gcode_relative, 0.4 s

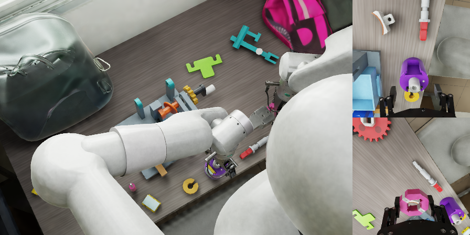R 243 -219 147, -2 1 -100, -81 59 2, 49. L 217 -30 97, 0 0 -100, -99 -16 0, 70. Camera 52 198 1220, 27 -16 -95, -51 -86 0

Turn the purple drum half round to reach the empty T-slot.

T1 G91 G1 X0.0 Y0.0 Z0.0 A0.0 B0.0 C0.0 S5.8
T2 G91 G1 X0.8 Y-0.4 Z-7.3 A0.0 B-0.1 C-0.5 S70.5
